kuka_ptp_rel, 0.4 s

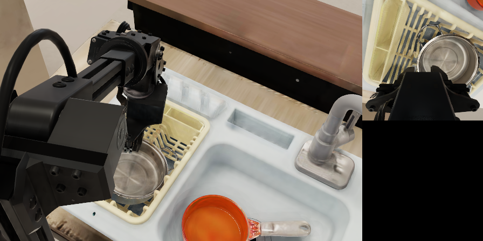R joints 19 6 28 10 61 81, 248 102 92, -13 8 -99, -92 -38 9, 26. Camera -21 -126 614, 50 29 -82, 49 -87 0

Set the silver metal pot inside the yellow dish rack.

PTP_REL {A1 0.11, A2 -5.69, A3 -7.22, A4 -0.51, A5 12.91, A6 1.86}
GRIP(56.0)
